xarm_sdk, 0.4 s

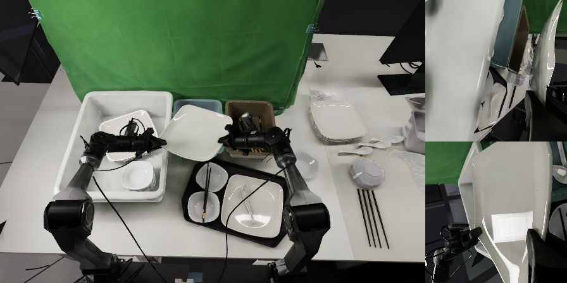R 411 -81 241, 33 73 -60, -25 -55 -80, 6. L 403 142 225, 38 -78 -50, 25 -43 87, 4. Camera -115 -37 1039, 55 -1 -84, 3 -100 3
right.set_servo_cartesian([410.8, -80.9, 240.7, -127.0, 0.3, -24.3])
right.set_gripper_position(50)
left.set_servo_cartesian([402.8, 141.6, 224.6, 120.0, 1.6, 27.3])
left.set_gripper_position(37)

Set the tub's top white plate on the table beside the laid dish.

right.set_servo_cartesian([409.8, -80.9, 241.3, -126.9, 1.2, -24.7])
right.set_gripper_position(0)
left.set_servo_cartesian([403.6, 141.8, 223.8, 120.3, 1.1, 26.9])
left.set_gripper_position(258)
